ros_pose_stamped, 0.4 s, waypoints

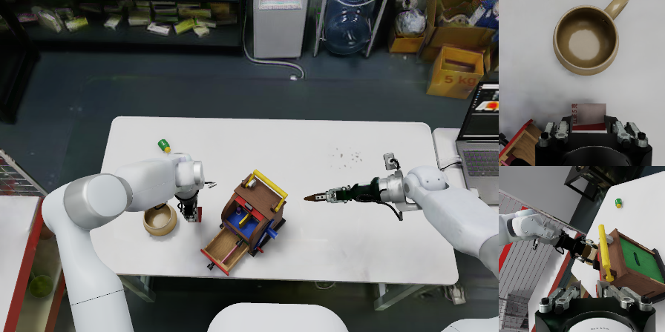R 500 -141 284, 3 92 -40, 44 -37 -82, 24. L 527 200 79, 0 0 -100, 100 3 0, 47. Camera 48 -13 1338, 46 3 -89, 3 -100 -2
right_pose: {position: {x: 0.4998, y: -0.1413, z: 0.2845}, orientation: {x: -0.816, y: -0.180, z: -0.136, w: 0.532}}
right_gripper: {position: 0.0244}
left_pose: {position: {x: 0.5267, y: 0.2001, z: 0.0793}, orientation: {x: 0.696, y: 0.718, z: -0.001, w: 0.002}}
left_gripper: {position: 0.0471}

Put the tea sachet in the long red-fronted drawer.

right_pose: {position: {x: 0.4998, y: -0.1411, z: 0.2847}, orientation: {x: -0.816, y: -0.180, z: -0.136, w: 0.532}}
right_gripper: {position: 0.0252}
left_pose: {position: {x: 0.4854, y: 0.1624, z: 0.1119}, orientation: {x: 0.798, y: 0.603, z: 0.001, w: 0.005}}
left_gripper: {position: 0.0019}
